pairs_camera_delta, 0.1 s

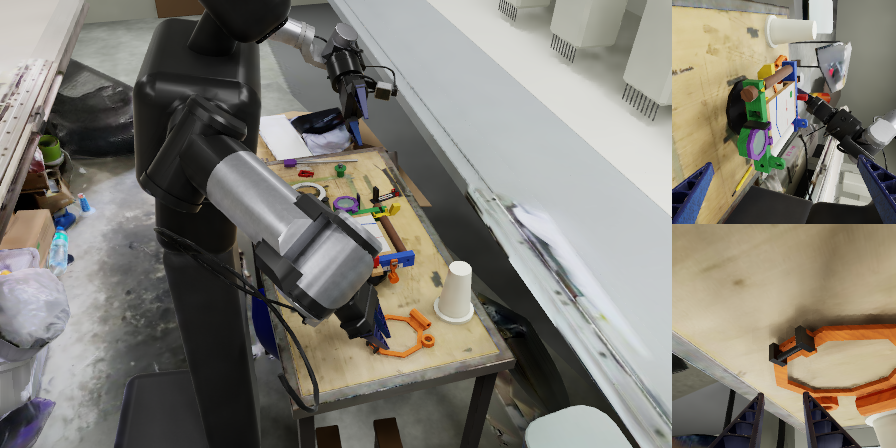R 95 224 1119, 46 76 46, 17 -59 79, 28. L 67 -231 1425, 28 84 -47, 10 -51 -86, 101. Camera 905, 0 -79 -62

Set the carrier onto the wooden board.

R: position x=+8 y=+16 z=+7 rotation rx=-0.4 ry=+0.0 rz=+0.1 grip=-1 | L: position x=+0 y=+0 z=+0 grip=+1
